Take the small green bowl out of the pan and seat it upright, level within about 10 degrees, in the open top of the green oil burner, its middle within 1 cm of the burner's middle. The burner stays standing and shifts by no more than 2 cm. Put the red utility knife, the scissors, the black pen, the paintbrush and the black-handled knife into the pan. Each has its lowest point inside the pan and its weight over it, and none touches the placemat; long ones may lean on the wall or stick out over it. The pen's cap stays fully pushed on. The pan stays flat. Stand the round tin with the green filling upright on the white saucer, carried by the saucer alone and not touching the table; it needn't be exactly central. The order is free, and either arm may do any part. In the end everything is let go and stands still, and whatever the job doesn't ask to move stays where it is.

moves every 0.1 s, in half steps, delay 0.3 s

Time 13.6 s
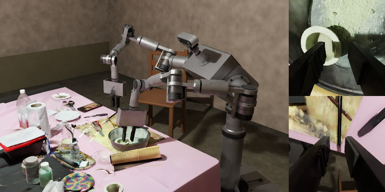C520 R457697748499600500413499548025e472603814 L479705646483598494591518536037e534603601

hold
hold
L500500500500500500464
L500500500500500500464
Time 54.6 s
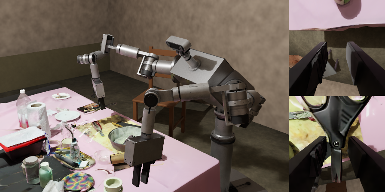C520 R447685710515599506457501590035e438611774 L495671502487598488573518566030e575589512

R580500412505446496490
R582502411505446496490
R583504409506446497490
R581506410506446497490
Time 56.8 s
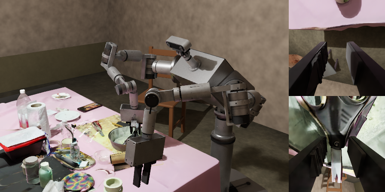C520 R490701663503596527401500514034e451611699 L496671502487598488572518567030e576589511

hold
R500500500500500500528
R500498500500500500528
R499480502500500500509
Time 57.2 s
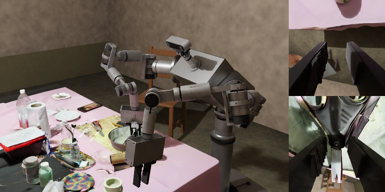C520 R490701663503596527401500514034e451612699 L496671502487598488572518567030e576589511

R497462501
R487446506498498499500
R477436517496494500500
R451454534493486501500
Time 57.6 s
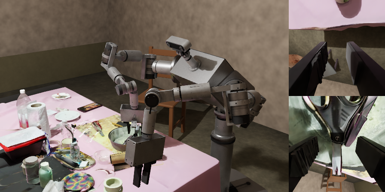C520 R490698663503596528401499513062e450609701 L496671502487598488572518567030e576589511

R427476551488482500500
R412490562486480501500
R406500568486476501500
R402508571487478499500
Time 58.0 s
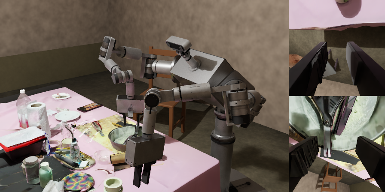C520 R478688672500598522400500501062e443604716 L496671502487598488572518567030e576589511

R403512574488478498500
R406516573488478498500
R405520570486480497500
R410524569487480495500
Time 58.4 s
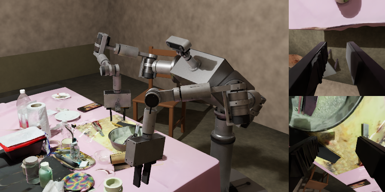C520 R459689685498599513401500483062e436606740 L496671502487598488572518567030e576589511

R414526566489480496500
R435522553490488497500
R456516537494492499500
R478508518
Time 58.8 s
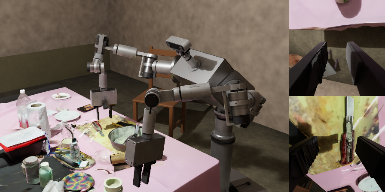C520 R438695701499600502406500465062e435613767 L496671502487598488573518567030e575589512

R495502504
hold
hold
hold
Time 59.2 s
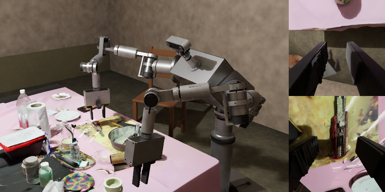C520 R434697706500600500407500462062e436616775 L495671502487598488573518566030e575589512

R497522498
R493546496
R496556500
R497558501501502498500
R499544502
R501528503
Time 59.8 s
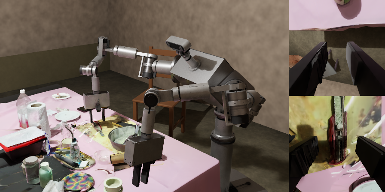C520 R433705704500600499407499462062e436617774 L495671502487598488573518566030e575589512

R501514503
R501504503
hold
hold
